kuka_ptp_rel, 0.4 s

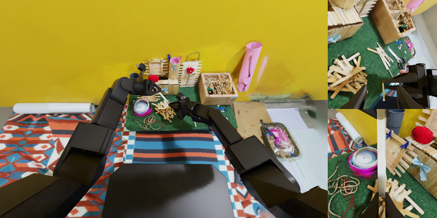R joints -16 11 26 -68 -4 36 7, 569 -13 137, 52 76 -40, 84 -53 7, 7. L joints 22 -9 -13 72 57 -18 -65, 606 58 214, 30 -78 -55, -44 -63 64, 37. Torso joints 220. Base. Camera 220 23 692, 50 0 -86, 1 -100 0

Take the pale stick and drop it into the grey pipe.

R: GRIP(1.6)
L: PTP_REL {A1 0.20, A2 0.01, A3 -0.03, A4 -0.33, A5 -0.04, A6 -0.57, A7 0.01}
L: GRIP(0.0)
